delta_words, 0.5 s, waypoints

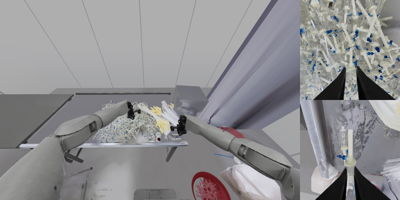R 298 819 391, -1 98 -18, 0 18 98, 12. L -189 767 549, 11 99 2, 19 0 -98, 19. Base. Camera 877, 0 67 74, 100 0 0

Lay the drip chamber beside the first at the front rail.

R left 2 down 25 away 1 tipaway 1 ccw 1 tipright 2 close 12 L right 3 down 19 away 2 tipaway 0 open 1 B500500500
